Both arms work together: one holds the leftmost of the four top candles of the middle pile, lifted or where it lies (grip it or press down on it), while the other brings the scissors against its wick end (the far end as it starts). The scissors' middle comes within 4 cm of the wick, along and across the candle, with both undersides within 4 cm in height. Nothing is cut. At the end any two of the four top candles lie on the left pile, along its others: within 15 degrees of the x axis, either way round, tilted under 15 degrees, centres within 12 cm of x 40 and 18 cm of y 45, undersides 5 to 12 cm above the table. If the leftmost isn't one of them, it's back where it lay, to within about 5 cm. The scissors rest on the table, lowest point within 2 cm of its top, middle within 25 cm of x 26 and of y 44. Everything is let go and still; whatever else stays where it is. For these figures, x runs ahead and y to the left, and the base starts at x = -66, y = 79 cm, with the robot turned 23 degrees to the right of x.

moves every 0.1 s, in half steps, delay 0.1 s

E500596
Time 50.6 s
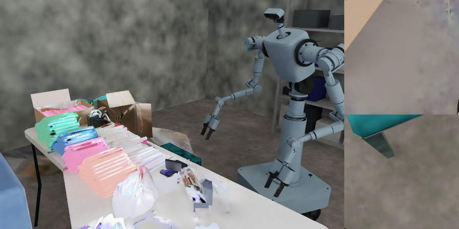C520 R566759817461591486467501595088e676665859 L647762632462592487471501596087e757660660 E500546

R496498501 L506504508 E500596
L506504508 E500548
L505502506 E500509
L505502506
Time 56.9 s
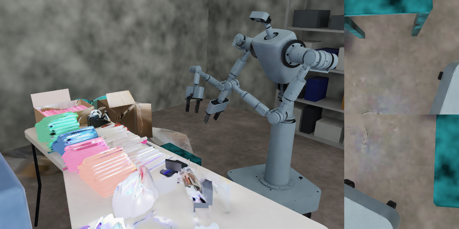C520 R535686766486592464435519573088e608663830 L567692743472589536580500561087e651658663 E500563

B519502501
B519502500
B519503500
B519503500
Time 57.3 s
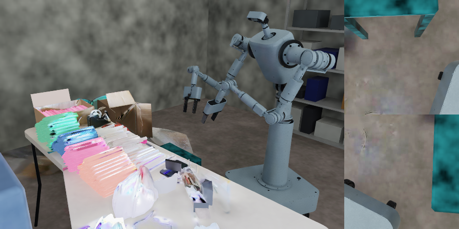C520 R530686764486592464435519573088e604663828 L563692741472589536580500561087e646658661 E500563

B519503501
B520503501
B520503500
B520502500
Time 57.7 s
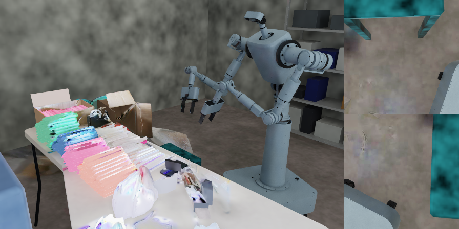C520 R526686761486592464435519573088e599663826 L558692739472589536579500561087e642658659 E500563

B519502500
B519502500
B519503500
B519503500
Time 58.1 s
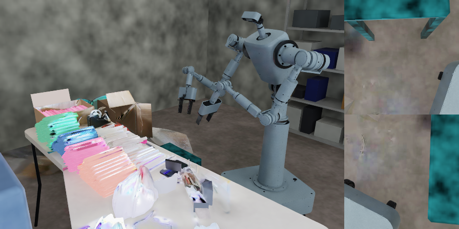C520 R521686760486592464435519573088e595663824 L554692737472589536579500561087e637658657 E500563

B519503500
B519503501
B519503501
B519503500
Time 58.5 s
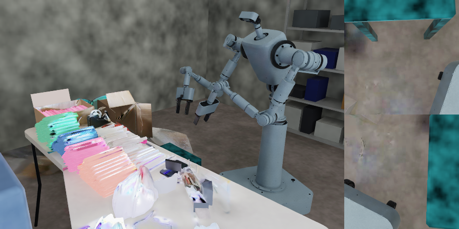C520 R517686757486592464435519573088e590663822 L549692735472589536579500561087e633658655 E500563

B520502500
B520502501
B520502500
B519503500
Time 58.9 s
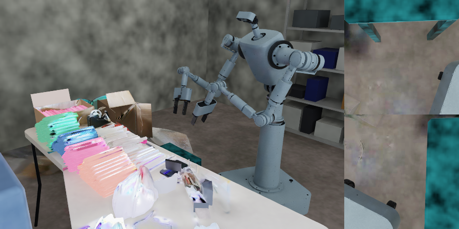C520 R512686755486592464435519573088e586663820 L545692733472589536579500561087e628658653 E500563

B519503500
B519503500
B519503501
B519502500
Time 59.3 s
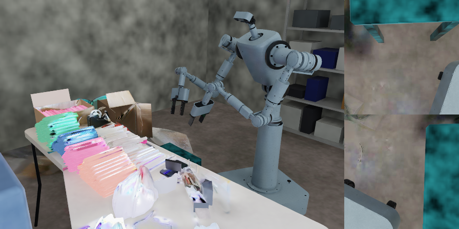C520 R508686753486592464435519573088e581663818 L540692731472589536579500561087e624658651 E500563

B519502500
B519502501
B519503500
B519503500
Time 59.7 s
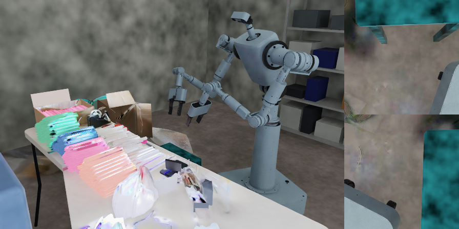C520 R503686751486592464435519573088e577663816 L536692729472589536579500561087e619658649 E500563

B520503500
B520503500
B520503500
B519503500
